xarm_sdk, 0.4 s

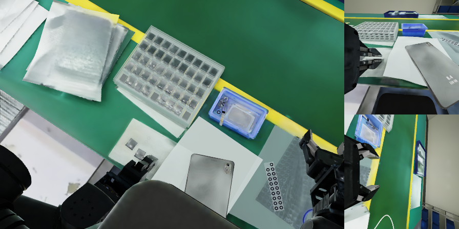R 451 -218 149, 79 16 -60, 19 -98 -1, 80. L 171 135 31, 65 -8 -76, -76 -3 -65, 10. Camera 148 44 899, 20 13 -97, 54 -84 0
right.set_servo_cartesian([450.8, -217.5, 149.4, -179.1, -53.4, 10.4])
right.set_gripper_position(637)
left.set_servo_cartesian([170.9, 134.9, 31.4, -139.4, -4.6, -91.4])
left.set_gripper_position(77)

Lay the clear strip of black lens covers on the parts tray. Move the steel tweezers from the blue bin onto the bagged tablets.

right.set_servo_cartesian([399.8, -215.6, 133.6, -180.6, -48.3, 19.7])
right.set_gripper_position(333)
left.set_servo_cartesian([214.2, 139.2, 81.9, -142.2, -14.9, -77.2])
left.set_gripper_position(191)
